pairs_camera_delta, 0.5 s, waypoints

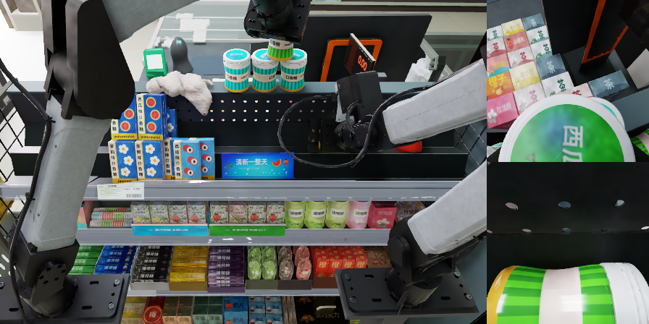R 204 -55 759, -2 -4 100, 100 1 2, 96. L 75 -247 662, 23 4 97, 94 25 -23, 52. Camera 551, 1 -71 -70

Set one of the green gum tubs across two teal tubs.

R: position x=+0 y=+0 z=+0 grip=-17 | L: position x=+2 y=+0 z=+1 rotation rx=+0.6 ry=+0.1 rz=-0.1 grip=+14
